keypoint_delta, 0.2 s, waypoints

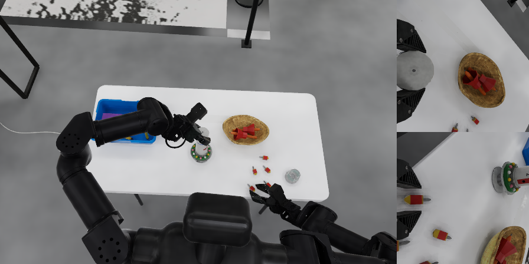R 284 1271 319, -46 71 53, 76 1 65, 36. L 35 1070 510, 40 87 29, 59 0 -81, 56. Camera 1298, 1 90 44, 100 -1 0

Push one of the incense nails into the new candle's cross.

R497506504496499498502498504 L499502500491501508507501488
